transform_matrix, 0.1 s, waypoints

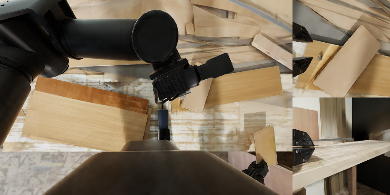R -157 -568 49, 64 -76 -14, -8 11 -99, 2. L 218 -135 107, 11 -32 -94, -94 -34 1, 31. Camera 146 14 561, 5 -2 -100, 0 -100 2
right matrix: -0.765 -0.084 0.639 -0.157 -0.644 0.110 -0.757 -0.568 -0.006 -0.990 -0.139 0.049; gripper: 0.002
left matrix: 0.326 -0.939 0.111 0.218 -0.883 -0.345 -0.319 -0.135 0.338 0.006 -0.941 0.107; gripper: 0.031

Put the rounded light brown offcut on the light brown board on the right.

right matrix: -0.768 -0.084 0.634 -0.158 -0.640 0.110 -0.760 -0.569 -0.006 -0.990 -0.139 0.050; gripper: 0.001
left matrix: 0.318 -0.941 0.117 0.217 -0.883 -0.339 -0.324 -0.136 0.345 0.000 -0.939 0.107; gripper: 0.032
